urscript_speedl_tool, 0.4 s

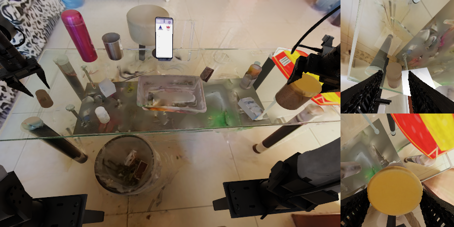R 443 354 350, 8 98 18, 91 0 -42, 87. L -434 427 365, 16 97 -18, 75 0 67, 54. Camera 458, 4 84 55, 100 -4 0

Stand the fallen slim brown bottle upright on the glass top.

speedl(in_tool([-0.017, -0.001, 0.048, 0.00, 0.00, -0.01]), a=5) # right
rq_move(48) # right
speedl(in_tool([-0.007, -0.002, 0.011, 0.00, -0.02, -0.01]), a=5) # left
rq_move(112) # left
